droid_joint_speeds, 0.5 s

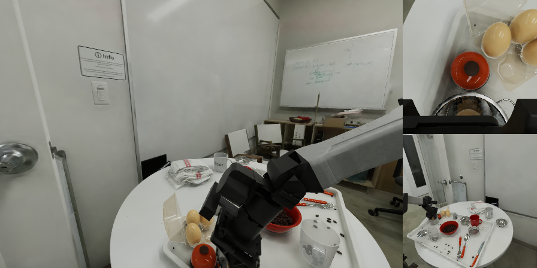R joints 28 159 127 -31 4 6, 513 269 51, 43 16 -89, 36 -93 1, 41. Camera 408 533 426, 62 -75 -24, -77 -64 1

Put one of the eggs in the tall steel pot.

[0.00, 0.01, 0.02, -0.02, 0.00, 0.00, 0.27]
